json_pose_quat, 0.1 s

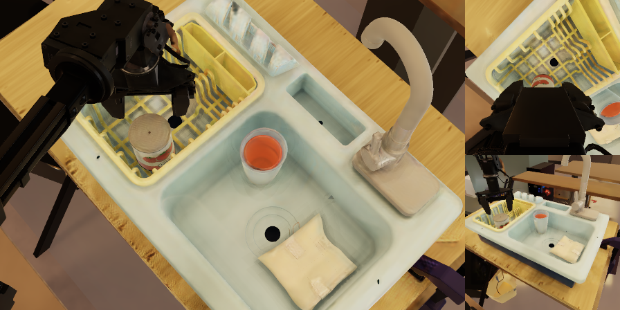R 273 114 114, -1 1 -100, 75 -66 -2, 51. Camera 123 -168 733, 26 27 -93, 72 -70 0
{"arm": {"position": [0.273, 0.114, 0.114], "rotation": [0.009, -0.910, -0.414, 0.003], "gripper": 0.051}}

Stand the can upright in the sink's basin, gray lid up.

{"arm": {"gripper": 0.052}}
